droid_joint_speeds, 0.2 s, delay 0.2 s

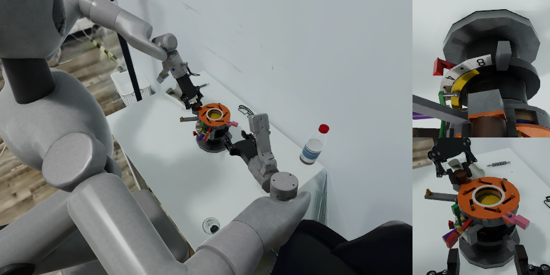R joints 109 87 -130 -96 73 -12 57, 400 -243 270, 31 90 -31, 94 -33 0, 49. L joints -102 35 116 -95 103 -36 23, 448 27 175, 14 -49 -86, 97 26 1, 30. Camera 21 -565 878, 39 49 -78, 78 -63 0

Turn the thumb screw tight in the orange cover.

[0.00, 0.00, 0.00, 0.00, 0.00, 0.00, 0.00, 0.29, -0.04, -0.22, 0.15, 0.40, 0.46, 0.57, 0.73, 0.63]
